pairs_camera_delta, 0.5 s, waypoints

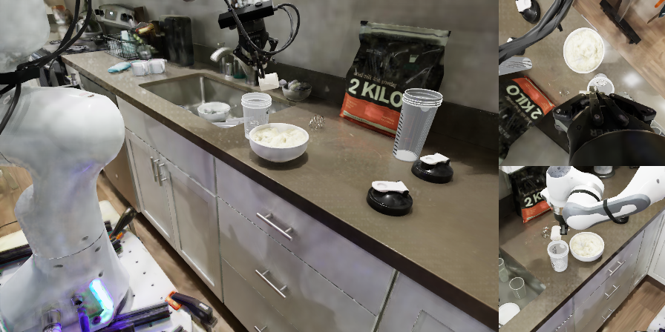R 35 -262 873, 25 85 46, -96 15 24, 3. Camera 432, 0 -86 -51

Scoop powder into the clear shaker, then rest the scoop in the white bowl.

position x=-23 y=+6 z=-2 rotation rx=-2.9 ry=+9.9 rz=-17.4 grip=-3
